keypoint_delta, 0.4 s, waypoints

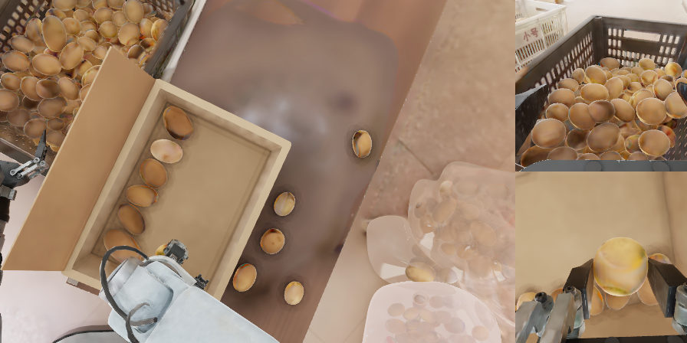R -70 861 -149, -1 100 3, -63 2 -78, 43. L -362 898 106, 16 27 95, 99 0 -17, 101. Camera 1000, 12 99 2, 99 -12 0

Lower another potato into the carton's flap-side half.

R468558506482502490515499500
